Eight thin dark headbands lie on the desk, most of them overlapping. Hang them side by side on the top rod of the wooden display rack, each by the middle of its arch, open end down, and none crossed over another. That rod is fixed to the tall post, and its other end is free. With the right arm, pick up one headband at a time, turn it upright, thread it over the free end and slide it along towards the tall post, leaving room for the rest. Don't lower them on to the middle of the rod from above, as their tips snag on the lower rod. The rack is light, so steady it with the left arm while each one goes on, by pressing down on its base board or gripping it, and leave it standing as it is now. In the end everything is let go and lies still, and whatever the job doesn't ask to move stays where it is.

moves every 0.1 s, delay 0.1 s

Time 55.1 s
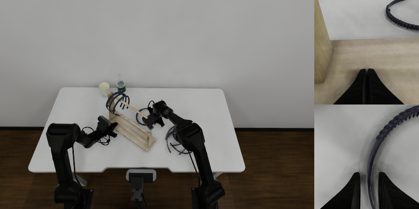C555 R503747386487598516437479575020 L440743382555544571579499439000

R501500500500500500481 L496510494496499502500
R500500500500500500481 L496510494496499502500
R500500500500500500495 L496510494496499502500
L496510494495499501500
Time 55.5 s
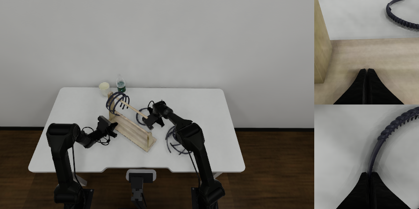C555 R503748386487598516437480575003 L440743382555544571579499439000

L496510494495499501500
L496510494496499502500
R500492502 L496510494496499502500
R501484504 L496510494496499502500
R505474504498502503499 L496510494496499501500
R509466502497505506499 L496510494495499501500
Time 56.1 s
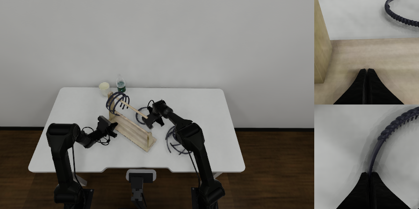C555 R503746387487598516437479575003 L440743382555544571579499439000

R517460495494510513499 L496510494495499502500
R524457490493515520499 L496510494496499502500
R527458482493521525499 L496510494496499502500
R525461478495524527499 L496510494496499502500
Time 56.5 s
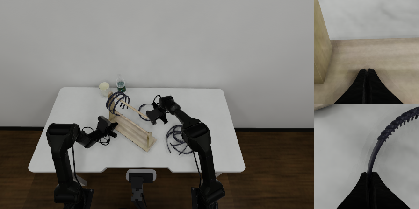C555 R508735384475596512449477583003 L440743382555544571579499439000

R519458476500530528499 L496510494495499501500
R515455474503534528499 L496510494495499501500
R508451468508538527499 L496510494496499502500
R504450464511541526499 L496510494496499502500
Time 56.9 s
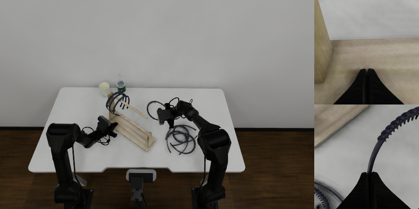C555 R514723374454586522487468594003 L440743382555544571579499439000

R499450457512542527499 L496510494496499502500
R494449451513541529499 L496510494495499501500
R483451450508536533499 L496510494496499501500
R475452451505531537499 L496510494496499502500
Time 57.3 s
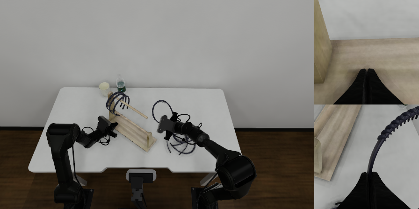C555 R511708358449566555537459584003 L440743382555544571579499439000

R469460458503522533499 L496510494496499502500
R466467463504516528499 L496510494496499501500
R465476473506511520499 L496510494495499501500
R467482481507508515499 L496510494495499501500
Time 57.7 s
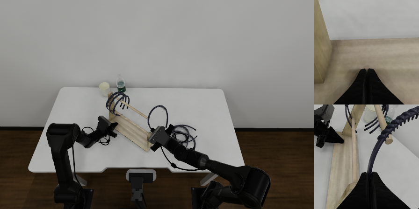C555 R497695343444545570565472570003 L440743382555544571579499439000

R471492494506506509499 L496510494496499502500
R473497504504504506499 L496510494496499502500
R482496506503502504499 L496510494496499502500
R491495504502501503499 L496510494495499501500
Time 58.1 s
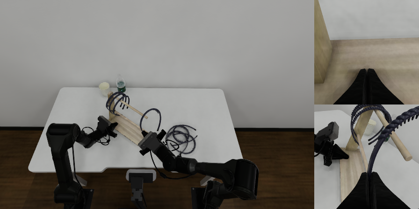C555 R487694341445536575572474565003 L440743382555544571579499439000

R497494503 L496510494495499501500
R499494502 L496510494496499502500
R499494502 L496510494496499502500
R499495502 L496510494496499502500
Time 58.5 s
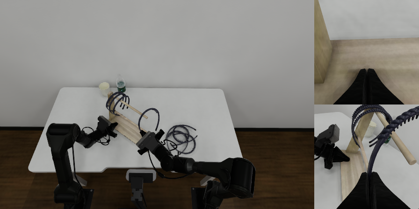C555 R485694341445535575572475565003 L440743382555544571579499439000

R499495502 L496510494495499501500
R500497501 L496510494495499501500
L496510494496499502500
L496510494496499502500
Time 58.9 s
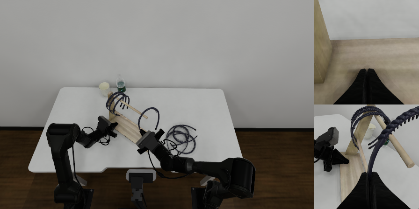C555 R485693342445534576573475564003 L440743382555544571579499439000

L496510494496499502500
R494504505 L496510494496499501500
R488508509501499501499 L496510494495499501500
R483512514502499501499 L496510494495499501500
R481513516 L496510494496499502500
R480514517502500502499 L496510494496499502500
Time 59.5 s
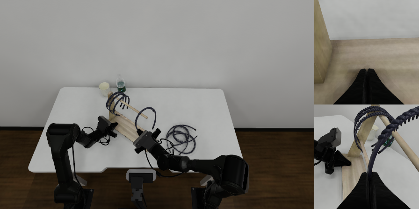C555 R480696344443533575571475565003 L440743382555544571579499439000

R479514517 L496510494496499502500
R478513517502500502499 L496510494495499501500
R478512517502500502499 L496510494495499501500
R477511518501501503499 L496510494496499502500
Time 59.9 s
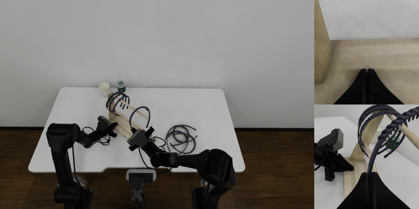C555 R472701349442531575571474565003 L440743382555544571579499439000

R475511519501501503499 L496510494496499502500
R472510522502500504499 L496510494496499502500
R469509525502499504499 L496510494495499501500
R470508525502499504499 L496510494495499501500
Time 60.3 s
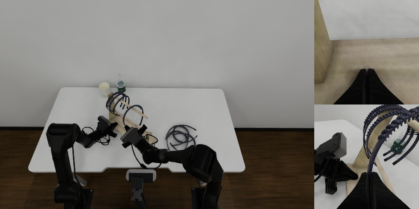C555 R462705354441528575572476565003 L440743382555544571579499439000

R473506525502499503499 L496510494496499502500
R479506523501498503499 L496510494496499502500
R483507522500497503499 L496510494496499502500
R490510517499497502499 L496510494495499501500
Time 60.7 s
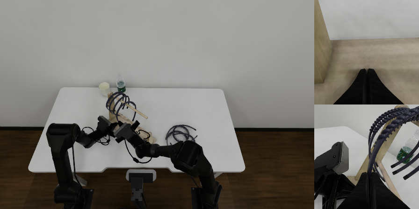C555 R452708362438523575571477566003 L440743382555544571579499439000

R495511513 L496510494496499501500
R499508507 L496510494496499502500
R501505504 L496510494496499502500
R502502503 L496510494496499501500
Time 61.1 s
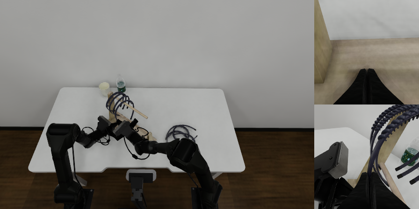C555 R450711365436523573570479568003 L440743382555544571579499439000

R502501503 L496510494495499501500
R502501503 L496510494495499501500
R502501503 L496510494496499502500
R502501502 L496510494496499502500
R502501501 L496510494496499502500
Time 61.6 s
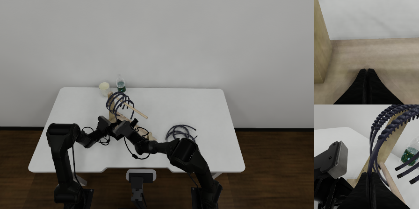C555 R450711366436523573570479568003 L440743382555544571579499439000

L496510494495499501500
L496510494496499501500
L496510494496499502500
R500500500500500500527 L496510494496499502500
R500500500500500500527 L496510494496499502500
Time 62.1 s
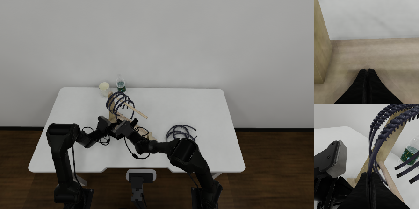C555 R450711366436523573570479568007 L440743382555544571579499439000

R500500500500500500517 L496510494495499501500
L496510494495499501500
R505500495 L496510494496499502500
R510499490 L496510494496499502500
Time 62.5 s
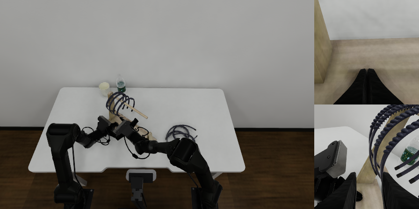C555 R450711366436524573570479568028 L440743382555544571579499439000

R518498483500499500500 L496510494496499502500
R522493479 L496510494495499501500
R523488471501496500500 L496510494495499501500
R521485465500494499500 L496510494496499502500
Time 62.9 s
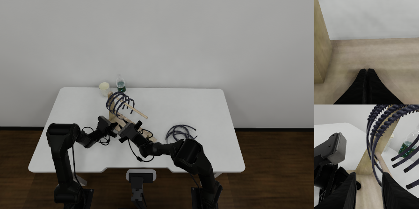C555 R457711361436526573570479569028 L440743382555544571579499439000

R521483458498491497500 L496510494496499502500
R523482454497489495500 L496510494496499502500
R536483455494489492500 L496510494496499501500
R548484458491489489500 L496510494495499501500
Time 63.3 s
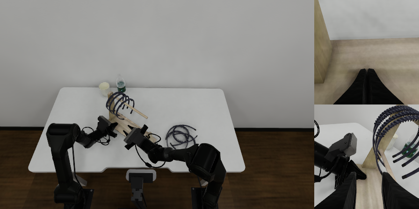C555 R465704349431529566563479575028 L440743382555544571579499439000

R561489475489494487500 L496510494496499501500
R569494492488500486500 L496511494496499502500
R571503503487505484500 L496510494496499502500
R571511507487508482500 L496510494495499501500
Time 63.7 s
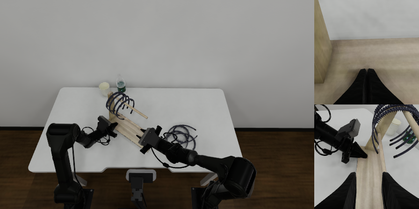C555 R485698341432545558556481581028 L440743382555544571579499439000

R570523509485509477500 L496511494495499501500
R570531510484509474500 L496511494496499502500
R569537513483510471500 L496510494496499502500
R568537515483511469500 L496511494496499502500
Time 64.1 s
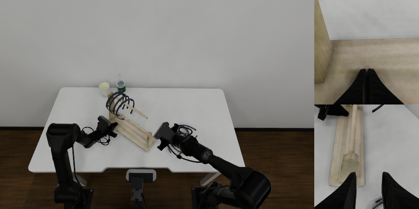C555 R510706345453569555559479578028 L440743382555544571579499439000

R563535515483511471500 L496511494495499501500
R559534514483511472500 L496511494496499501500
R547533510484509477500 L496510494496499502500
R538532508485508481500 L496510494496499502500
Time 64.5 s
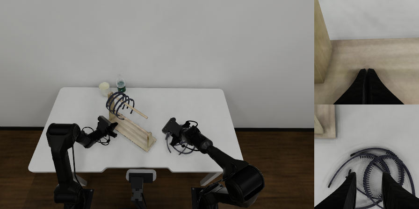C555 R531716349485589544561474575028 L440743382555544571579499439000

R522522504490505489500 L496511494495499501500
R510511501495502495500 L496511494495499501500
R503504500 L496511494496499502500
L496511494496499502500
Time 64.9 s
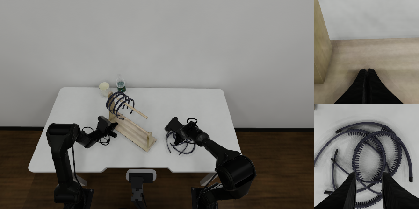C555 R539722350498594535562474574028 L440743382555544571579499439000

L496511494496499502500
L496511494496499501500
L496511494495499501500
L496511494496499501500
L496511494496499502500
L496511494496499502500
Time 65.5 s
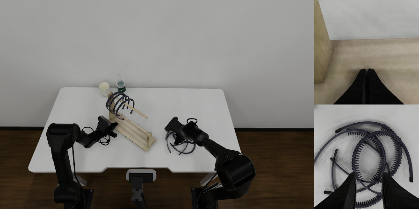C555 R539723350498594534562474574028 L440743382555544571579499439000

R496516498 L496511494496499501500
R492531496 L496511494495499501500
R491541498 L496510494496499501500
R491543499 L496511494496499502500
R493536502 L496511494496499502500
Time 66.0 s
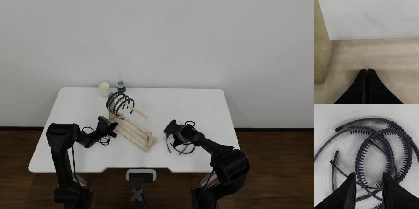C555 R538732350500594534562474574028 L440743382555544571579499439000

R495531502 L496511494495499501500
R496523502 L496511494496499501500
R497518500 L496511494496499502500
R498511499 L496511494496499502500
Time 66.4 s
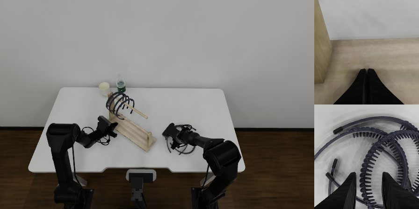C555 R537741351500594534562473574028 L440743382555544571579499439000

R498506497 L496511494495499501500
R499503497 L496511494496499501500
R499503496 L496511494496499502500
R499503496 L496511494496499502500
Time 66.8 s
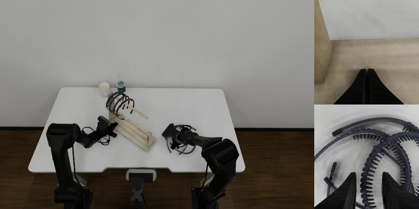C555 R537743352499594535562473574028 L440743382555544571579499439000

R499503496 L496511494495499501500
R499502497 L496511494496499501500
R499501498 L496511494496499502500
L496510494496499502500
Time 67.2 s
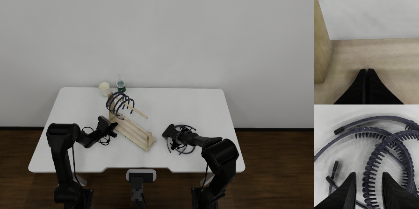C555 R537743351499594534562474574028 L440743382555544571579499439000

L496511494496499501500
L496511494496499501500
R500500500500500500473 L496511494496499502500
R500500500500500500473 L496511494496499502500
R500500500500500500488 L496511494496499501500
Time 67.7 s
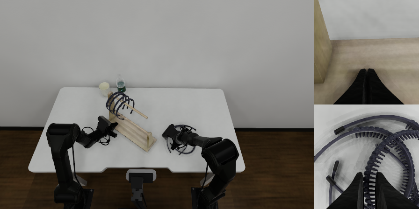C555 R537744351499594534562474574011 L440743382555544571579499439000

R500500500500500500494 L496511494495499501500
R500500500500500500494 L496511494495499502500
R500500500500500500494 L496511494496499502500
R500492501 L496511494496499502500
R500485501 L496511494496499502500
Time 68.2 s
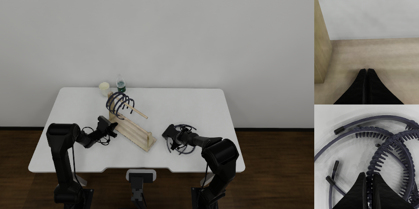C555 R537744351499594534562474574007 L440743382555544571579499439000

R497473499501501503494 L496511494495499501500
R492463499502503506494 L496511494495499501500
R481457498505506515494 L496511494496499501500
R472456496507508523494 L496511494496499502500
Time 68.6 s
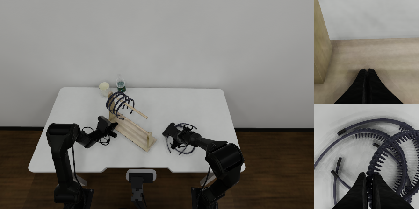C555 R536737350496594535564476572007 L440743382555544571579499439000

R465453495510511531494 L496511494496499502500
R461452494512513536494 L496511494495499501500
R458446494514515540494 L496510494496499501500
R456441495516517543494 L496511494496499502500
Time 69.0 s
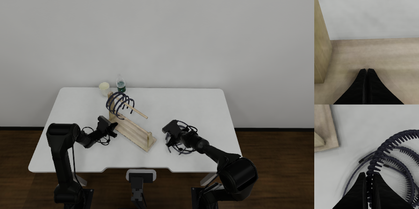C555 R524723348472584546579493561007 L440743382555544571579499439000

R454436495516518544494 L496511494496499502500
R454433495516518544494 L496511494495499501500
R456431495514520542494 L496511494495499501500
R460430495512523539494 L496510494496499502500
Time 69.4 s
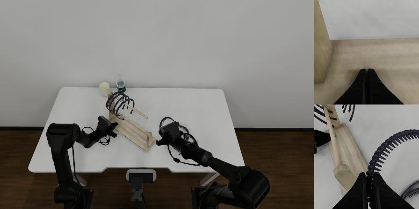C555 R505703346448554566585524548007 L440743382555544571579499439000

R468434495509524535494 L496511494496499502500
R472434496507525532494 L496511494496499502500
R474444499505523527494 L496511494495499501500
R474454500503520523494 L496510494496499501500
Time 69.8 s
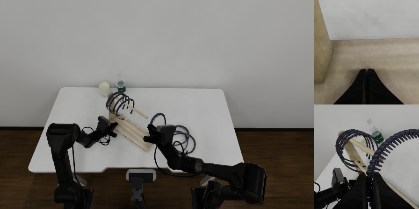C555 R491682345451526583579552531007 L440743382555544571579499439000

R475471505502514516494 L496511494496499502500
R475485509501509510494 L496511494496499502500
R483493508501505505494 L496511494495499501500
R491495504500502503494 L496511494495499501500
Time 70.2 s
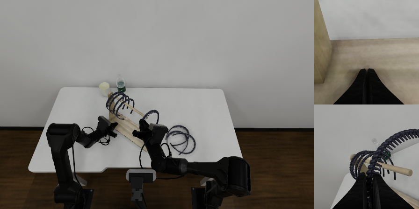C555 R482673347461516591574564520007 L440743382555544571579499439000

R497495501 L496510494496499502500
R499495501 L496510494496499502500
R499495501 L496511494496499502500
R498495501 L496511494495499501500
R499496500 L496510494496499501500
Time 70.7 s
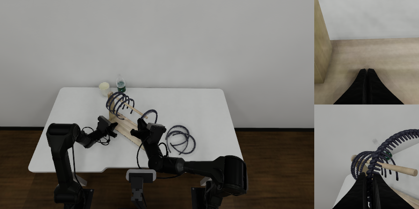C555 R481673348462516591573565520007 L440743382555544571579499439000

R499498500 L496510494496499502500
L496511494496499502500
L496511494495499501500
L496511494495499501500
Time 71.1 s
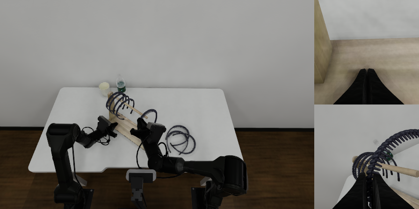C555 R481672348462516591572566519007 L440743382555544571579499439000

L496510494496499502500
R494504505 L496510494496499502500
R488508510 L496511494496499502500
R485514513 L496511494495499501500
R483518515499499501495 L496510494496499501500
R484521515498499502495 L496511494496499502500
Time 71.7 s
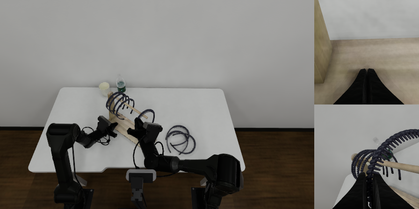C555 R477675350462516591573565519007 L440743382555544571579499439000

R485524514497499503495 L496510494496499502500
R483526518497499503495 L496510494495499501500
R480528523498499503495 L496511494495499501500
R472519527500499501495 L496511494496499502500
